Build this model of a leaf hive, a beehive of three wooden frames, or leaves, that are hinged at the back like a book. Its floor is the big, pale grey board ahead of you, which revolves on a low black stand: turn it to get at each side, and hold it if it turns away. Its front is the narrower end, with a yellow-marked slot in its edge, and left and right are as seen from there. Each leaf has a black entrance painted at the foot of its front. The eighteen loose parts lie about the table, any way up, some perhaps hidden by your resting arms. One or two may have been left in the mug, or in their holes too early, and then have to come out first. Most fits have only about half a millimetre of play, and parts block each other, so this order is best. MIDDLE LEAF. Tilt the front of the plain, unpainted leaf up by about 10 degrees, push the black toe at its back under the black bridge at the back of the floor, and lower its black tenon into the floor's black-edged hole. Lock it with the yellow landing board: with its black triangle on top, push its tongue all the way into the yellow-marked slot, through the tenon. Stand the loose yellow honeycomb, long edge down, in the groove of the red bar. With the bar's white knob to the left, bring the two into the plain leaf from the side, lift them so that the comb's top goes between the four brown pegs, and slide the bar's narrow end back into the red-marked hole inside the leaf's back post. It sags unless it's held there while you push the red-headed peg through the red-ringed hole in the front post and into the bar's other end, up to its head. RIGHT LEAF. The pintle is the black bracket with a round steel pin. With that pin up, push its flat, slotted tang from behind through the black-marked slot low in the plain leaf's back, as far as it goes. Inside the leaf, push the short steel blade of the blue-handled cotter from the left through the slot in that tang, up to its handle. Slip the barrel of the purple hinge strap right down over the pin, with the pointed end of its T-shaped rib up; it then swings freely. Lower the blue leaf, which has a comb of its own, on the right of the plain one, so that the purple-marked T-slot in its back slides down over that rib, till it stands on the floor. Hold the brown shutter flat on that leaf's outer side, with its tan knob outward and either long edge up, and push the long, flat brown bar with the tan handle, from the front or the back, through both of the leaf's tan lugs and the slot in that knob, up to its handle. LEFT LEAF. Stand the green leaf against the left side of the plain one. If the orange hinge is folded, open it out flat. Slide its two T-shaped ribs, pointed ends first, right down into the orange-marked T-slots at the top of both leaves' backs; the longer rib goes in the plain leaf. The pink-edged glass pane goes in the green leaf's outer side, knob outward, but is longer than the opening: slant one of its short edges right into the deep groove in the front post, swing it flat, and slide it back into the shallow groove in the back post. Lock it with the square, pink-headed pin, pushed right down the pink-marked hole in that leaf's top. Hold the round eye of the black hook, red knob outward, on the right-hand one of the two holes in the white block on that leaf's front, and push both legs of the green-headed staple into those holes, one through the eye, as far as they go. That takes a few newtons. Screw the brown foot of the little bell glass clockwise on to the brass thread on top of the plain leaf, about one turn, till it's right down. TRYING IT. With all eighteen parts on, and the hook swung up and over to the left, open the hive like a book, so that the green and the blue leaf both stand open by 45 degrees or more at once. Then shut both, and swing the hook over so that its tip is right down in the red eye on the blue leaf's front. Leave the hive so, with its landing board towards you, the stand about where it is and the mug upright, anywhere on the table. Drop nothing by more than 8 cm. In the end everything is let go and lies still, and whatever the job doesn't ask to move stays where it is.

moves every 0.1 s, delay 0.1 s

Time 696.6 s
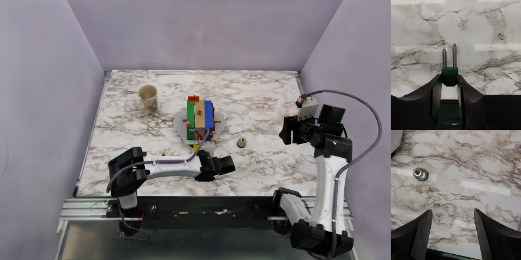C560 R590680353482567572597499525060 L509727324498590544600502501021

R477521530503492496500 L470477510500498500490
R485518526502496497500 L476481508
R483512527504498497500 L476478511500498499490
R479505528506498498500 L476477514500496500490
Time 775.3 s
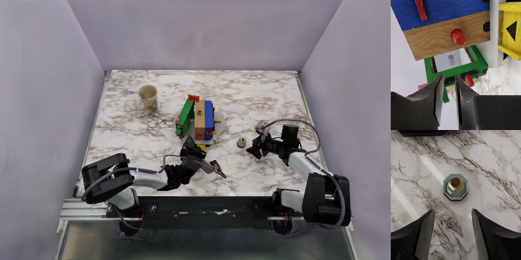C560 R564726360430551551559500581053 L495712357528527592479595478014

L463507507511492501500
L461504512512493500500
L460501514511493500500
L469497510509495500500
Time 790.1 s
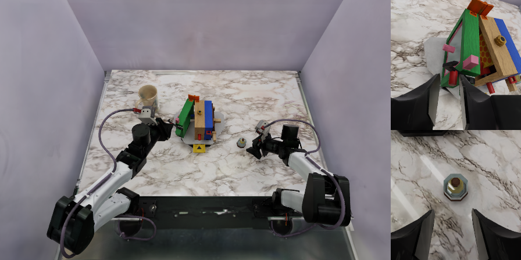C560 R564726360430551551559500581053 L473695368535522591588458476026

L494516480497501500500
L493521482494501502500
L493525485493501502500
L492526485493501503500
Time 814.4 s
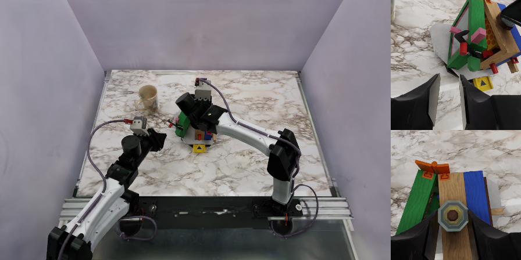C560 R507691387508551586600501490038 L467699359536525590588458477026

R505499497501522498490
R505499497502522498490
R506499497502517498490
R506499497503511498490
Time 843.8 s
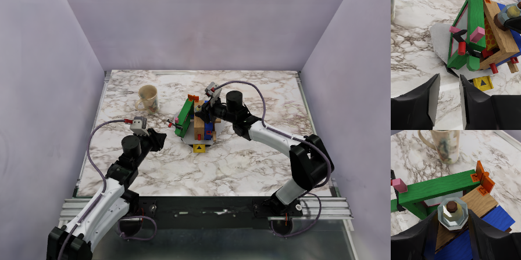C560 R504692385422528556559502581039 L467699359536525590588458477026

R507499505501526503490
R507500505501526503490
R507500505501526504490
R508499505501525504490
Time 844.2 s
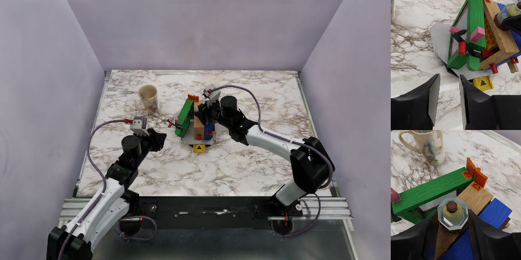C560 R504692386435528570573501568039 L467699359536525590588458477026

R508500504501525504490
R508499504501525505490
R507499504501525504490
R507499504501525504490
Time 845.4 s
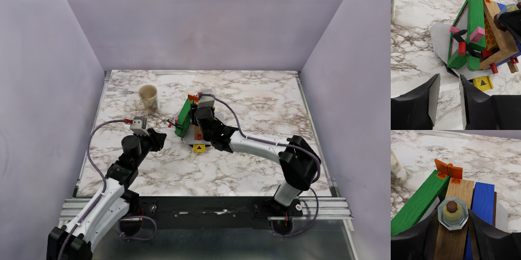C560 R505692386483527595598499518039 L467699359536525590588458477026

R509500503501524504490
R509500503501524504490
R500500500500500500490
R500500500500500500490
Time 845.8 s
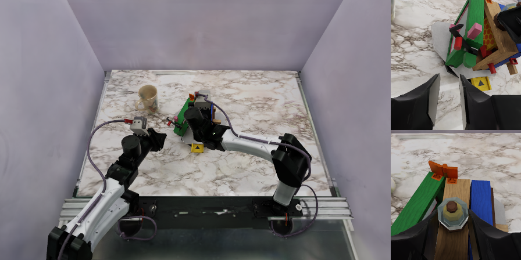C560 R505692386499528596600499502039 L467699359536525590588458477026

R498500499500497500490
R498500498
R498500499
R499500499500499501522
R499500499500499501522
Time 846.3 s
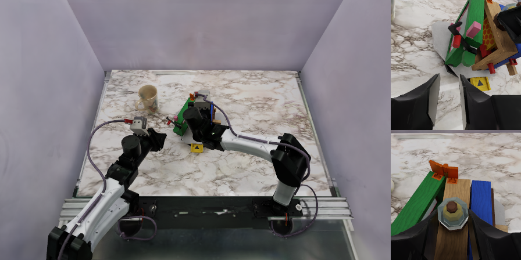C560 R505692386497528596600499503039 L467699359536525590588458477026

R499500499500499501521
R502498500
R504496501502502501500
R504496501502502501500
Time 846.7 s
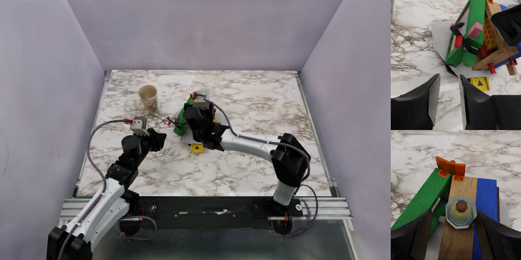C560 R504693386494530595600499507060 L467699359536525590588458477026

R504496501502502501500
R504492493502502501500 L503501499501501503509
R504487485 L506501499503502506509
R506482477 L508502498504503509507
R505476469 L509502498505504511500
R510474462 L508501500506504512500
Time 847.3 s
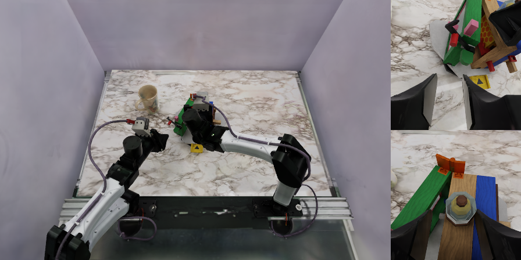C560 R504691382494529596600498507060 L470699358538525589589463472035

R514477459500503502500 L506501501507503513500
R526491461499505501466 L506499502507503512500
R535504464498507500466 L506498502508503512500
R535511472497507499475 L504497502507502509500
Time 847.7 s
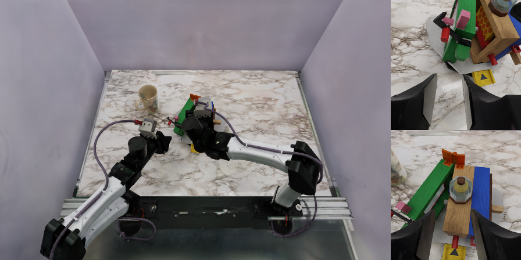C560 R507686371493528596600501507027 L472701357540527588591473467035

R533517474497507499500 L504496502507502509500
R530519473498507500500 L505497502507502509500
R527520474498507500500 L505496502506502508500
R524522474498507500500 L505497502506502508500
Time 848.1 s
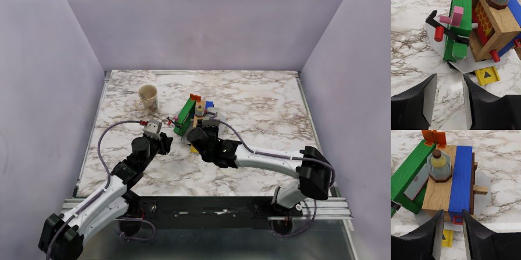C560 R514693363497532595600499503026 L474702357540527587591482463035

R520521477499507501500 L504496502506501508500
R520524478499507501500 L505495502507501508500
R517516484500506500500 L504494502506501506500
R514512488501506501500 L503494503505501505500
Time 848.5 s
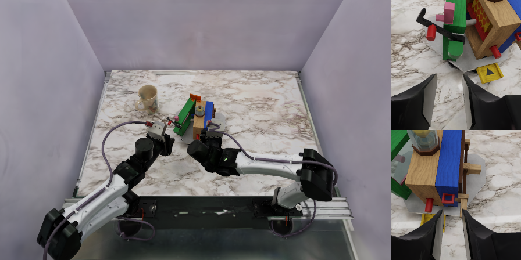C560 R517701357500535594600500500026 L476703357541528587591489461035

R511509491501506500500 L501494503505500504500
R511512490501505499500 L502494502505500504500
R510514491501505498500 L503493502505501503500
R510515492501504497500 L503493502504501503500
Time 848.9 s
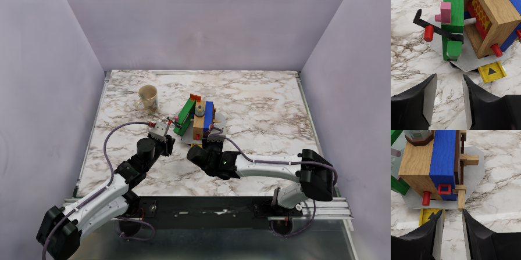C560 R518703354502535594600504497026 L476703357540528587591493460035

R510515493501504496500 L502494502504500502500
R510513494501504495500 L503494502504500502500
R510512494501504496500 L503494502504500502500
R510512494501503495500 L503494502504500502500
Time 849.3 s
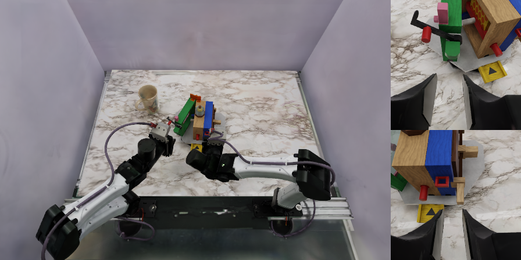C560 R518706353503536593600504495026 L477704357541528587591496459035

R509509495501503496500 L502494502503500502500
R509506497502503495500 L501494502503500501500
R510504498502503495500 L501494502503500501500
R509503499502502495500 L501493502
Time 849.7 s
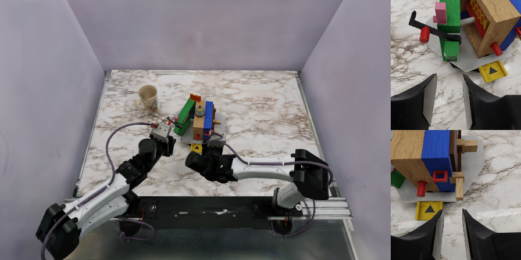C560 R518708352504537593600505494026 L477704357540528587591497459035

R509501499502502495500 L501494502
R509501499502502495500 L501494501
R508502498502502495500 L501495501
R506502499501501496500 L501496501
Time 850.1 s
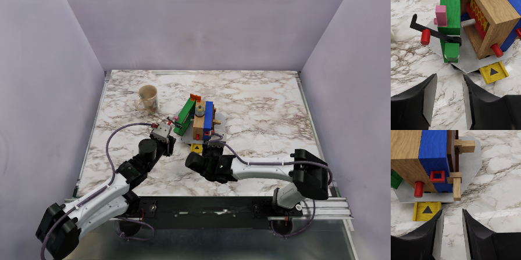C560 R520708352506535593600503493026 L477703357540527588591499459035

R504502499 L501496501
R502501500 L501496501
L501497500
hold
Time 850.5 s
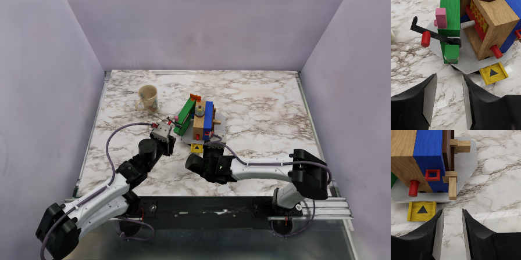C560 R521708352507535593600500493026 L477702358540526588591499459035

hold
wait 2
R499503507 L504502508
R499505513 L507504515501500501500
R499505513501500501500 L507503515
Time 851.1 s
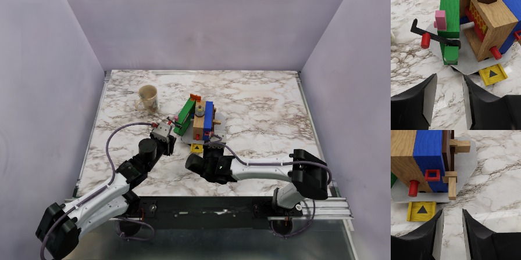C560 R521709352507534594600499493026 L478702359540525588591499459035

R498505516500499502495 L507502515502500501496
R495505516500498503495 L505500513
R493504515500498503500 L505493512504501498500
R492503513499497503500 L504496512503501499500
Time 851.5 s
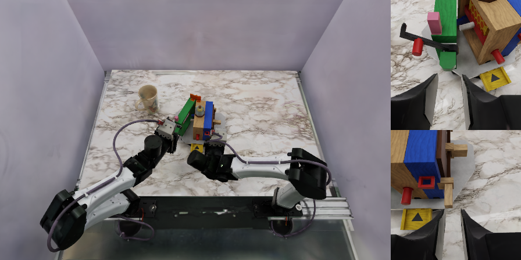C560 R523710357509533594600499491022 L481705362540527588591501458032

R491503510499497503500 L503497512
R492504510498497503500 L503498512
R493504510498498504500 L503498509
R493505512498498504500 L501498505
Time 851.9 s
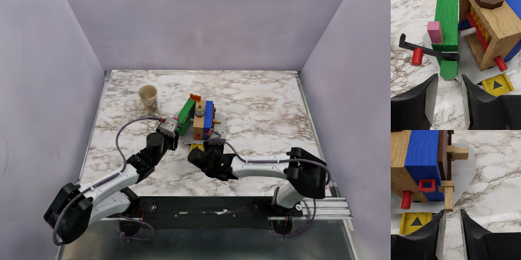C560 R522710357508532594600497492021 L481705365539527588591502459032

R493506514498499505500 L500497503
R494507516498499506500 L500497502
R493507515498499506500 L500499502
R493507513498499507500 L500499501
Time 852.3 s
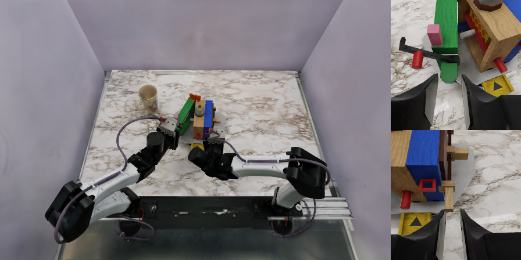C560 R522710359509532594600495493021 L482704366539526588591502459032

R492507511498499507500
R492505509498499506500
R492502503498497505500
R492501502498497504500
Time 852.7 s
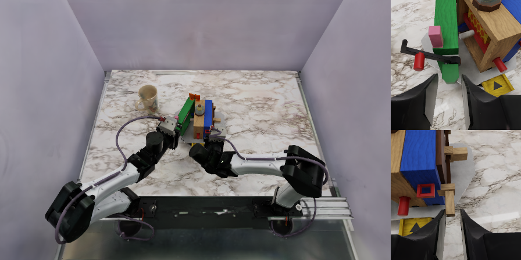C560 R522712361509533594600498491021 L482704366540525588591501458032

R493500501499497504500
R496500501
R498499501
hold
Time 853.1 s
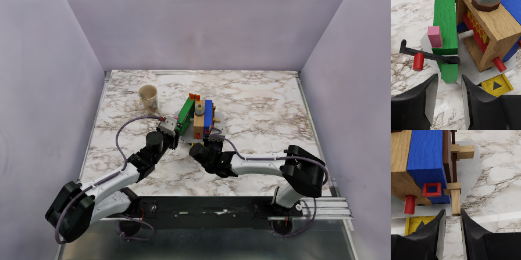C560 R521713361506534594600501494021 L482704366541525588591501458032

R500498500
R500498500
R500498500
R500498500
R500498500
R500498500
R500498500
hold
hold
R500498500
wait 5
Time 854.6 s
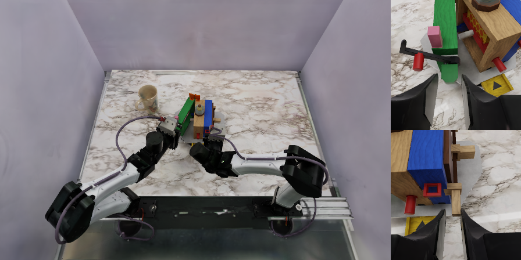C560 R520712362505534594600501494021 L482704366541525588591501458032

hold
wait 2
R504499504499498499500 L497500503
R507499507499496498500 L495500505499499500500
R509498509499494498500 L493500506499501500500
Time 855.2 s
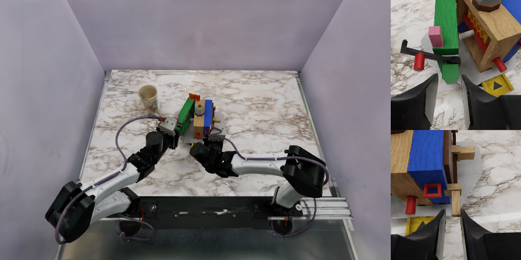C560 R521712362505534594600501494021 L481704367539525588591501459032

R509498509499492498500 L495500505499504500500
R508500507499490498500 L493500506499508501500
R508501506499489498500 L492500506500510501500
R513501507500486498500 L492500506500513501500
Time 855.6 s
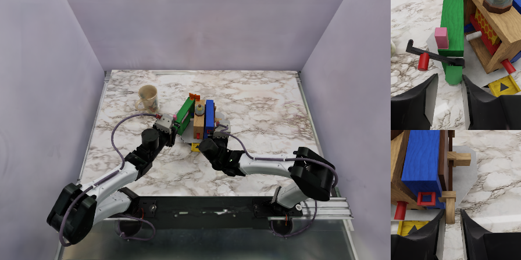C560 R526711364499535594600502500021 L477704369541525587590500457032

R516501508500482498500 L494501505500515501500
R519501511501480497500 L495501505500516502500
R517500512501477497500 L496500506500517501500
R513500513501476497500 L497499506501518501500
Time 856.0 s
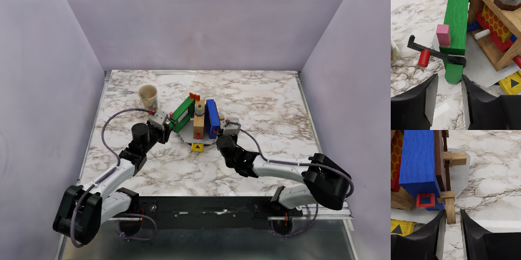C560 R534711368487535593599502513021 L472704372549526583586500449032

R511501513501474497500 L497499506501518501500
R509501513501473497500 L498499505501518501500
R508502513501472497500 L498499506501518501500
R506502513502472497500 L498498506501518500500
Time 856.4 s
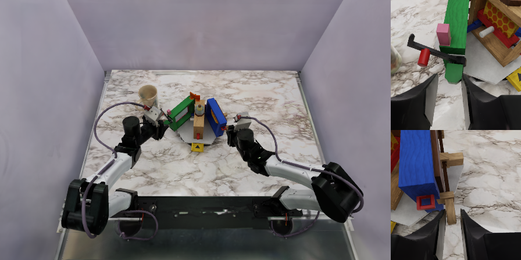C560 R542711373471535589595502530021 L468705376559527577579501439032

R505502513502471497500 L498499506501518500500
R503502514502471497500 L499500505500518500500
R503502515502471498500 L499501505500518500500
R501503517501471498500 L499502505499518500500
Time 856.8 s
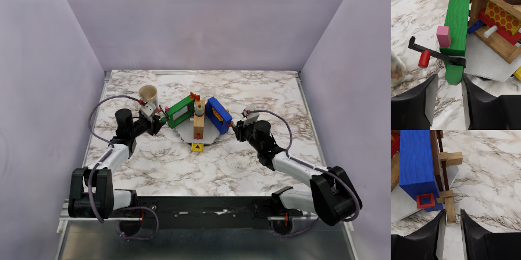C560 R548712378455535582588501548021 L465704381567526569571502430032

R501498520502471498500 L498503504499518500500
R495493516503477499500 L501503500498514500500
R494493514503478499500 L502504498498514500500
R493495511502479500500 L502505497497513500500
